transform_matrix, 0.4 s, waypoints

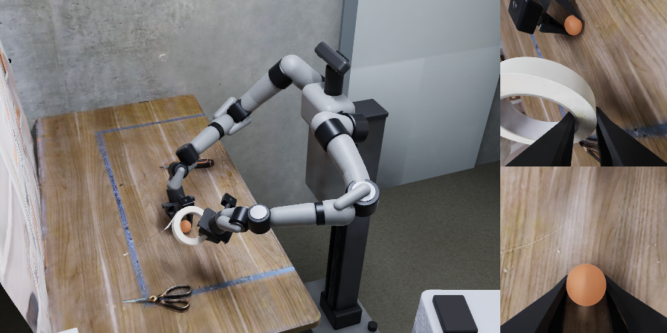R 552 18 24, -9 46 -88, 98 18 -1, 39. L 528 210 138, 31 -55 -78, -72 40 -57, 23. Base. Camera 805 1445 1247, -27 -78 -56, -95 32 0
right matrix: -0.150 0.984 -0.094 0.552 0.868 0.177 0.465 0.018 0.474 -0.011 -0.880 0.024; gripper: 0.039
left matrix: -0.625 -0.716 0.312 0.528 -0.733 0.400 -0.550 0.210 0.268 -0.572 -0.775 0.138; gripper: 0.023
base: 0.000 0.000 0.000

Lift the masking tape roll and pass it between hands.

right matrix: -0.148 0.984 -0.095 0.552 0.868 0.175 0.465 0.019 0.475 -0.014 -0.880 0.020; gripper: 0.058
left matrix: -0.621 -0.719 0.312 0.529 -0.736 0.398 -0.547 0.211 0.269 -0.570 -0.777 0.139; gripper: 0.018
